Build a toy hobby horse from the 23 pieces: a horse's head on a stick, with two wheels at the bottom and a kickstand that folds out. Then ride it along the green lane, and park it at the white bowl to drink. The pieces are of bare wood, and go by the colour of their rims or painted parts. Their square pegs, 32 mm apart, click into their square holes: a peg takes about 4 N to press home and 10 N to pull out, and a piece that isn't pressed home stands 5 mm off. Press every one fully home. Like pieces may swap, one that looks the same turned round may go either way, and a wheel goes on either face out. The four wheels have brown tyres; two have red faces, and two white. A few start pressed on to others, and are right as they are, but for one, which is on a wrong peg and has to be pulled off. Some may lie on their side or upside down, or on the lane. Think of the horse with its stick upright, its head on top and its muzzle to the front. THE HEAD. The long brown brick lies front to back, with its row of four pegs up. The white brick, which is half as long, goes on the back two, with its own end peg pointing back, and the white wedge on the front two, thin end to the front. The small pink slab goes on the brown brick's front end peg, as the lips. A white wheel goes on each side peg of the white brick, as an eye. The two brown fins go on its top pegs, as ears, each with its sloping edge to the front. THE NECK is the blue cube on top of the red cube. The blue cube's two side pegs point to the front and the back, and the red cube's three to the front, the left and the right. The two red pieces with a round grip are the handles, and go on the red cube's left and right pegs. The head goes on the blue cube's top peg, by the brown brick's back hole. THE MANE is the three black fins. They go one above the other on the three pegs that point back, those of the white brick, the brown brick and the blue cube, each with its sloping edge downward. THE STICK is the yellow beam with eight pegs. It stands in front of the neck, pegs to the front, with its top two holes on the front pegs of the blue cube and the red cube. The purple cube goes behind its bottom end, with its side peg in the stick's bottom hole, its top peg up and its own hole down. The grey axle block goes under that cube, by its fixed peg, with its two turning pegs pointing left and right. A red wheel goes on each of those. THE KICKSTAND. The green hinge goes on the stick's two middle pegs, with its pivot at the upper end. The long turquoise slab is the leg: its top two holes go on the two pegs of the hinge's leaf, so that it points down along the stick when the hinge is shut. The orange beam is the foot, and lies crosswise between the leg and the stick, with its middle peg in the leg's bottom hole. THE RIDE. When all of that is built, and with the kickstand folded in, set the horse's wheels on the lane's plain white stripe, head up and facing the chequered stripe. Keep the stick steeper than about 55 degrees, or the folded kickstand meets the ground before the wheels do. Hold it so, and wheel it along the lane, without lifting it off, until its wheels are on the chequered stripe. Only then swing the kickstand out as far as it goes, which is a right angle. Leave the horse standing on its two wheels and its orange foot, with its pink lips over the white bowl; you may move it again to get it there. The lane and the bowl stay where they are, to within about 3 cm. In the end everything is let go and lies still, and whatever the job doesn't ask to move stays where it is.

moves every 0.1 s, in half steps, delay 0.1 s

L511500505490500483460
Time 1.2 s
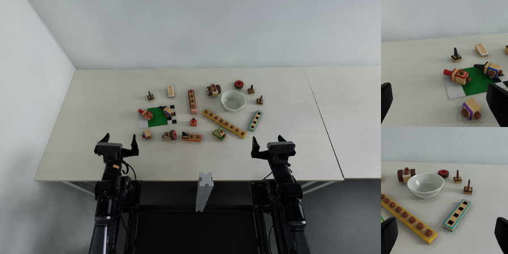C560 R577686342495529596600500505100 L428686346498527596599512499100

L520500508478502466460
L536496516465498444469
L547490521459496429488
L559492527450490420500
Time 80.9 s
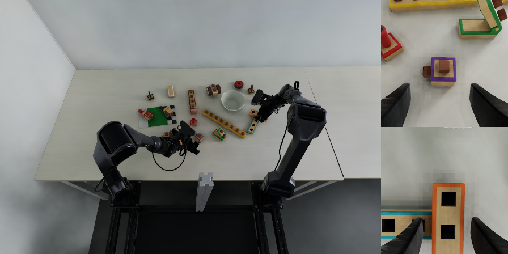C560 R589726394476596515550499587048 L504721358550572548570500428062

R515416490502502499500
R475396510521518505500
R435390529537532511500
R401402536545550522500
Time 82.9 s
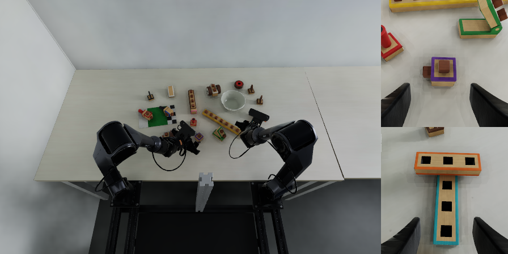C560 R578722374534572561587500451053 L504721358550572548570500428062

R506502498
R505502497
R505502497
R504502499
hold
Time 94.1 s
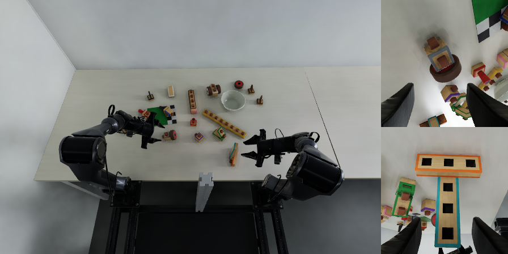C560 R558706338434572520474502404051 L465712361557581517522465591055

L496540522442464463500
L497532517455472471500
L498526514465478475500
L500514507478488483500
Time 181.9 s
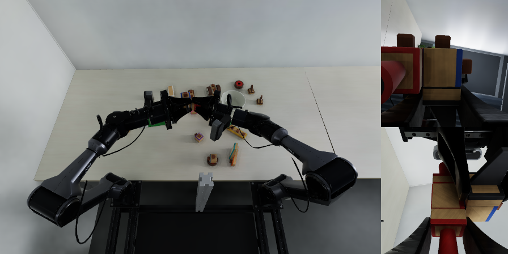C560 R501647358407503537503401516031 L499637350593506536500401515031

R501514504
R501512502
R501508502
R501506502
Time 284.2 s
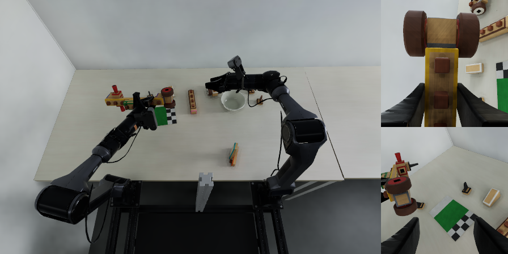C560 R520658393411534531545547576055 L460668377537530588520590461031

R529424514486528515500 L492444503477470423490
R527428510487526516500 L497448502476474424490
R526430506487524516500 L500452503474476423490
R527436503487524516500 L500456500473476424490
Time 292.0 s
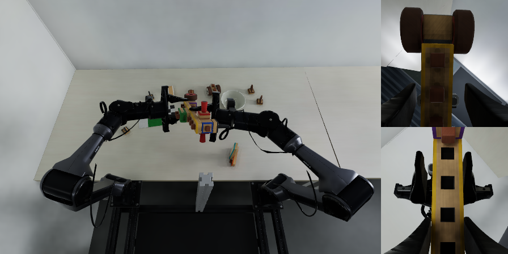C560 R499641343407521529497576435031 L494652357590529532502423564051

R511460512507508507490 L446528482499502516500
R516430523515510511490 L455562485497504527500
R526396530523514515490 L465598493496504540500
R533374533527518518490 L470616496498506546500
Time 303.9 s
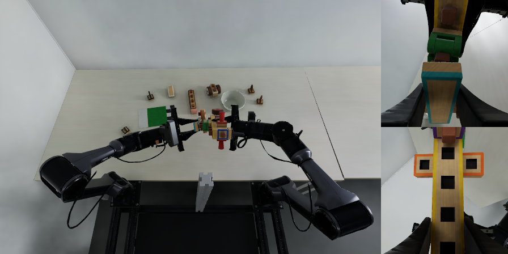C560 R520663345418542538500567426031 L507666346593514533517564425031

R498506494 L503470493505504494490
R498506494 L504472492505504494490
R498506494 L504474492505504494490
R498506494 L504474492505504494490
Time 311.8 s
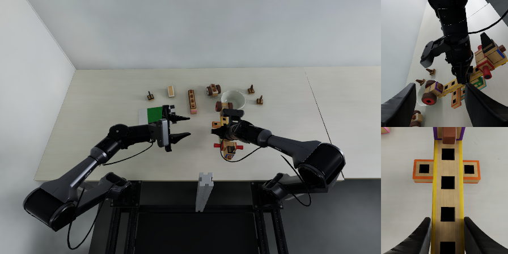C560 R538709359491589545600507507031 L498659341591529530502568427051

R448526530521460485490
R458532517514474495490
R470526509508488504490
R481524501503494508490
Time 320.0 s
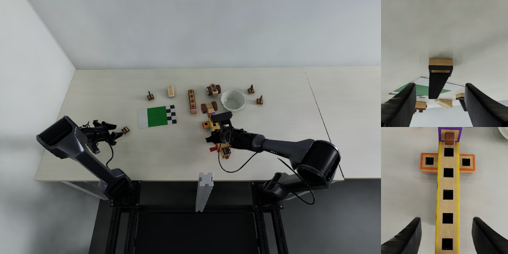C560 R533708357487585551597499526051 L410721369551571549431500573051

L510512507
L519524516497502500500
L525536521
L531544522
L526542523
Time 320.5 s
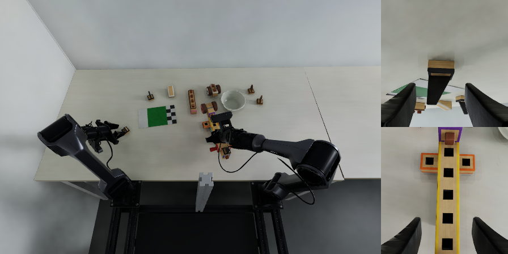C560 R533708357487585551597499526051 L412724372552570548431502572051

L524538520
L521532512
L516526506
L512518499
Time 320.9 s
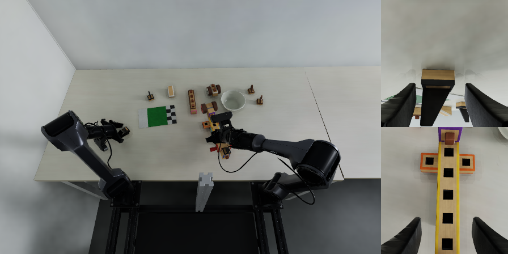C560 R533708357487585551597499526051 L415729376551570549430501572051

L509512496
L508510494
L508510494
L507510493
L507510493
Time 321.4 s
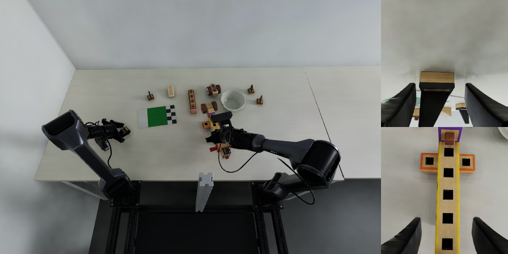C560 R533708357487585551597499526051 L416729376551571549430501572051

L507508493
L505506497
L503502498
hold
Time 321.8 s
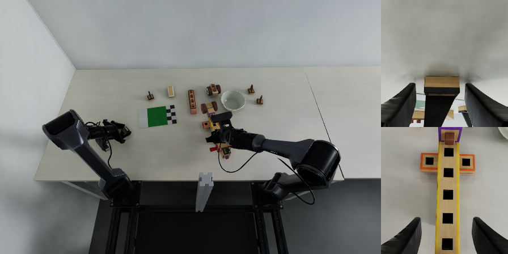C560 R533708357487585551597499526051 L417730375551571548431501572051

hold
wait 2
L500500500500500500460
L500500500500500500460
L498500501501500502465
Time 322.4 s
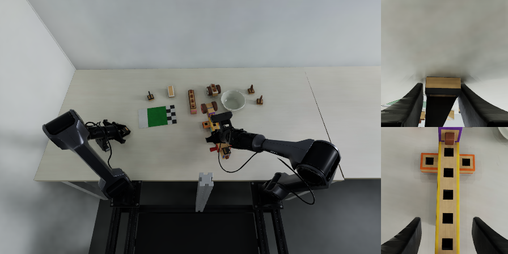C560 R533708357487585551597499526051 L417730375551571548431501572031

L498500501500500500471
L500500500500500500471
L500500500500498500471
R500500500500500500536 L498486501
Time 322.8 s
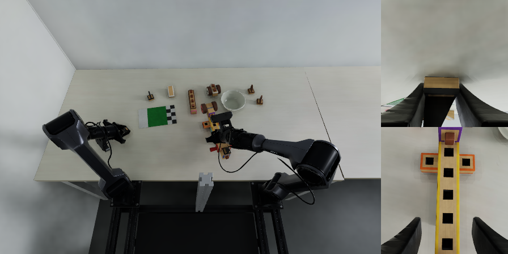C560 R533708357487585551597499526051 L417731375551571548431501572031

R500500500500500500536 L497472502500500500490
R501498504500502500520 L497446502
R500496510 L498426501
R488468543506504501500 L500436503
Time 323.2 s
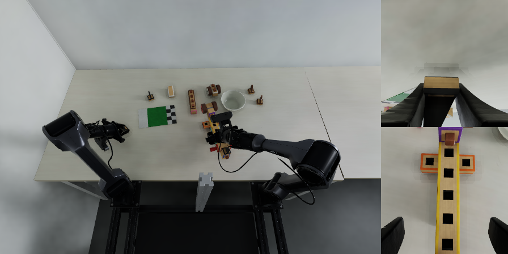C560 R532707357487585551597500526086 L416725375550572548430501572031

R479444574510508503500 L500454500
R476434608508510501500 L500474500
R478436624507510500500 L498484501
R484458636499508496500 L497488502
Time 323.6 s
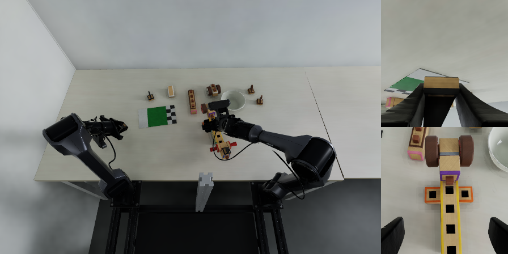C560 R527696373487581557598501520086 L417720375551572547431502572031

R488476641494508492500 L497488502
R497502647489506491500 L497488502
R504518647486504490500 L497488502
R515536646485500493500 L497492502
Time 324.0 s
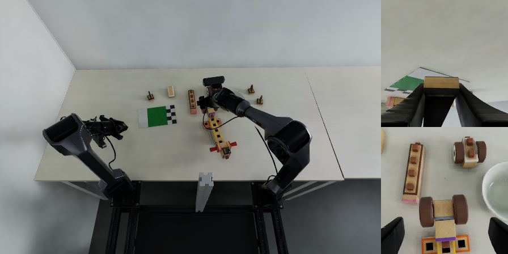C560 R525693398492584554599499516086 L417720375551572547431501573031

R523546643485496493500 L498496501
R529564631485494496500
R534578621483492497500
R534584593484490499500
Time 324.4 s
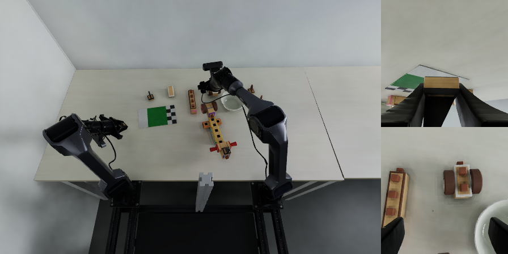C560 R528702422493588547598498518086 L417719376552571547431501573031

R533586574486490500500
R528572549488492501500
R521560537491494501500
R514536520496496501500
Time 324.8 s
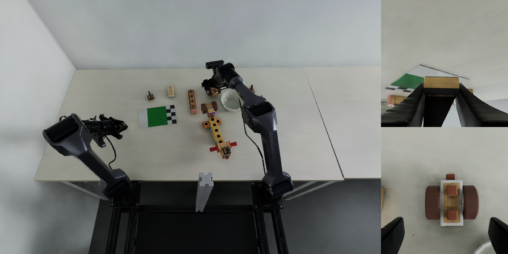C560 R532714431491591540598500522086 L417719376552571547431501573031

R508518511
R505506507
R505504507
R505506504
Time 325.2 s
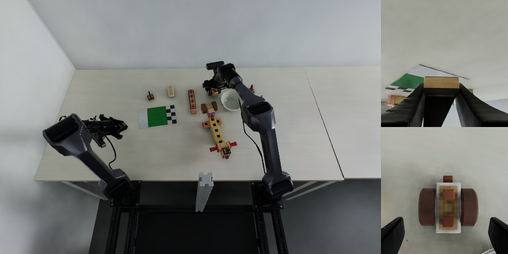C560 R533716432490591539597500523086 L417719376552571547431501573031

R507506503
R505506504
R504506502
R501504502
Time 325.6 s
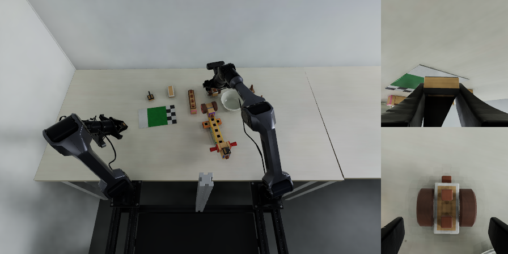C560 R534716432490592539597500523086 L417719376552571547431501573031

hold
hold
R495514506499500498500
R491528511
R493538517
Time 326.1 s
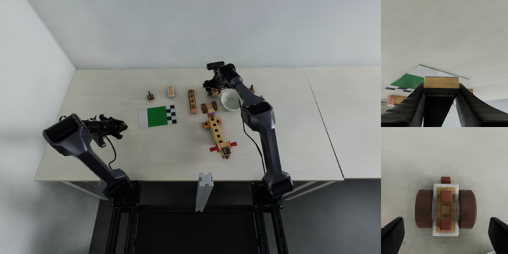C560 R533718434490591539597500523086 L417719376552571547431501573031

R496544518
R497540517
R496534515
R498522511
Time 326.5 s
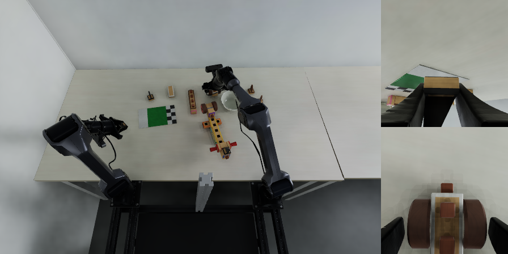C560 R532726437491592538597500523086 L417719376552571547431501573031

R499514508
R500506503
hold
hold
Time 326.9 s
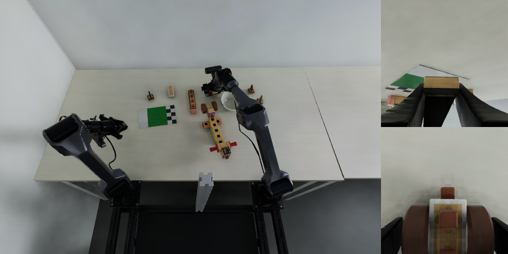C560 R532729437491592538597500523086 L417719376552571547431501573031

hold
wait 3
R500498500500502500460
R500498500500502500460
R502498499500502500460
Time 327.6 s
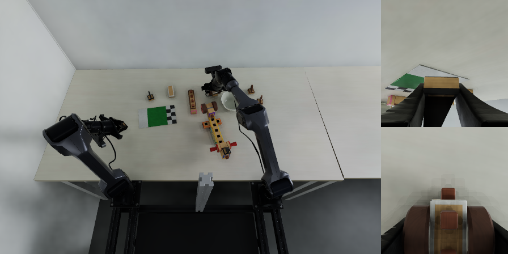C560 R532728438491592538597500523072 L417719376552571547431501573031

R502498499500500500460
R502500499499500498460
R502486499
R500474500500500500490
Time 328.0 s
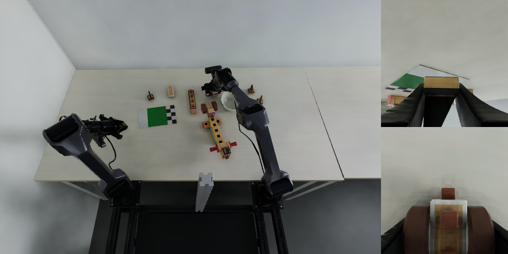C560 R532728437491592538597500523072 L417719376552571547431501573030

R497446500 L502500499501502504490
R496420501503496500490 L502500496502506506490
R479404488505488504490 L496500481505522528490
R462396478509478506490 L492500464509536550490
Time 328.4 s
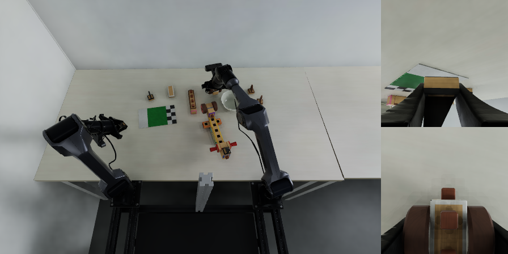C560 R532720437491593537597500524072 L416718375550573547433497574030

R449402470510472507490 L485500454511550568490
R442416463507468507490 L477502450513558577490
R441430458507466507490 L467502457512562580490
R443438455507466507490 L459500463512564580490
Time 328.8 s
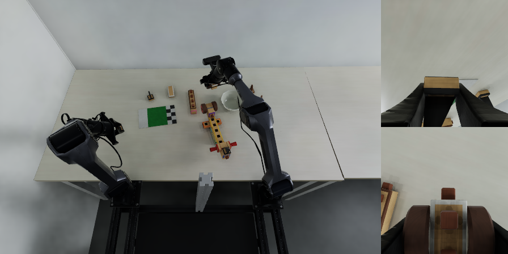C560 R526706432482590539592502538072 L413717368531585542465470589030

R444446452506466505490 L453498472510566579490
R446448455507466507490 L451494479510566579490
R448456454507466507490 L449490490510568579490
R449462453506466508490 L446488499510568579490
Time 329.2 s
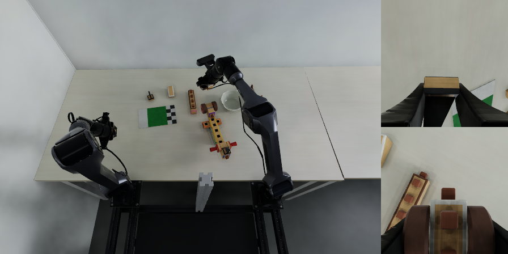C560 R519698424473589536584504554072 L405715364508591540515459590030

R449470453506468508490 L449484511507570576490
R450474450505468507490 L452480519506572577490
R450480450505468507490 L460476531504574575490
R451484449505468507490 L466474539506576574490
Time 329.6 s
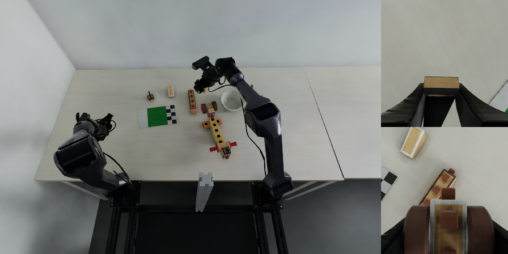C560 R512695416465589530573506568071 L398712366488589544563473573030

R452488450506468508490 L478468545507576571490
R454490449506470508490 L487464551507578571490
R456490448506470508490 L501458556509578572490
R457490447506470508490 L513456560509580572490
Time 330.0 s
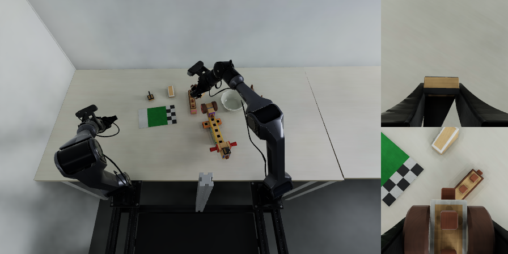C560 R507695408459588525562507578071 L395708373478582553590497543030

R459492446506472508490 L528454561513580570490
R460492447504472509490 L538452561513580567490
R463494448504474509490 L556452558516580564490
R465494447504474509490 L572452557517582562490
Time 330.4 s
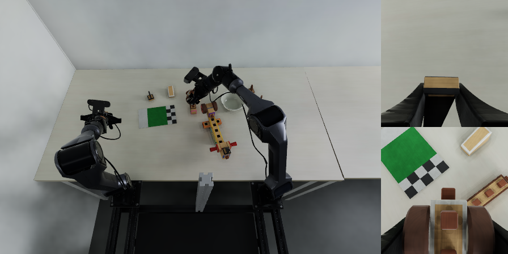C560 R501695398452586518547509588071 L399701383476568569593537495030

R466496445506474508490 L588452551518582561490
R468496444506474508490 L598454545520584559490
R468496444506476508490 L613458535522586558490
R469496443505476511490 L623460525523586557490
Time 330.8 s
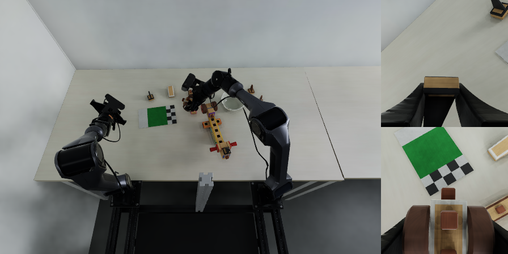C560 R498696390448584512536509593071 L410695389489557581569563465030

R472494444505476511490 L635462510525586553490
R475494444505478511490 L639462499527586552490
R475492444507478510490 L645466483530586550490
R477490443508478511490 L648468471532588546490
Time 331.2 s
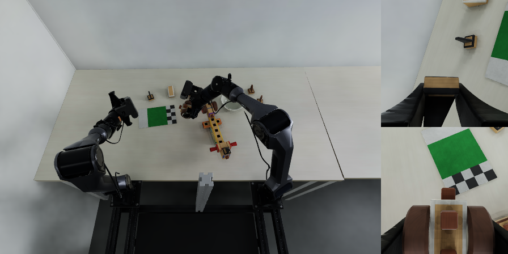C560 R495696381443582506523509597071 L430689392513547587525583451030

R479488443508480511490 L651472450535588542490
R479488443508480511490 L650474435536590541490
R483486446508480511490 L647480417537590538490
R483486446509482513490 L643484404537588535490
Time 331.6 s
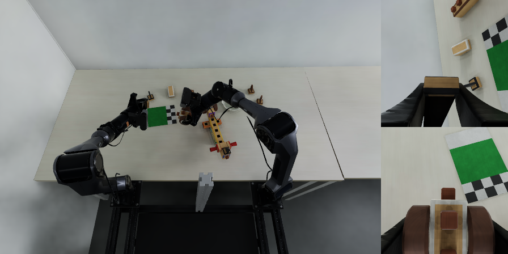C560 R493695372439579502511506599071 L452685385544539581481592466031

R486486453510484510490 L628490404531578527490
R488486459510486510490 L614496409528568522490
R490488473506492508490 L585504437518544512490
R493492483503496505490 L563508460510526503490
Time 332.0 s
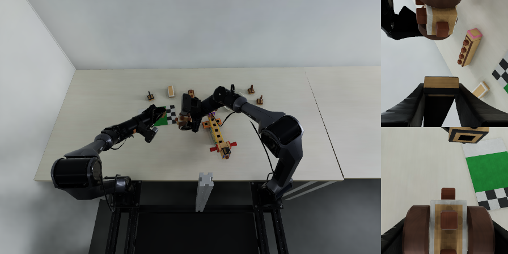C560 R492694365435576499502502600071 L472683371568536563457590495031

R494494492 L541508478502512499490
R495496496 L527506490
R497496495 L517508496
R497496495 L508510497
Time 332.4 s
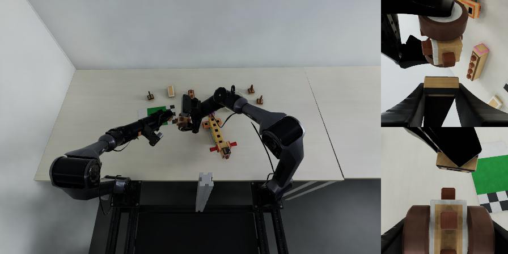C560 R491693364434576499501502600071 L478684368573535559455589503030

R497496495 L505508497
R496498498 L505508497
L505508497
L505508497
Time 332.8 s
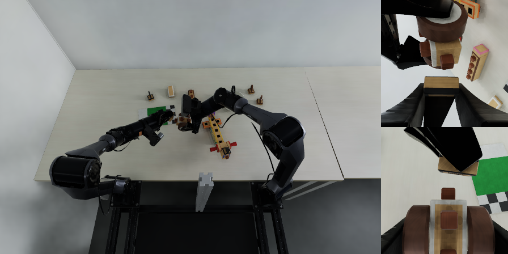C560 R491693364434575500501501600071 L478684368573535559455589502031

L505504497
L505502497
L505500497
L503498498
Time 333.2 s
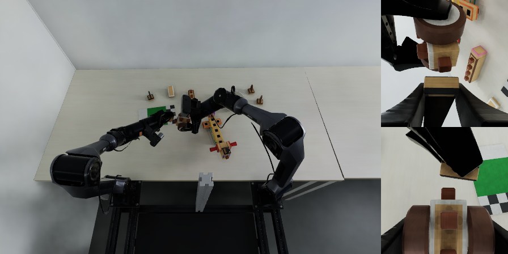C560 R491693364434575500501501600071 L479685368573536559455589501031

hold
hold
hold
hold
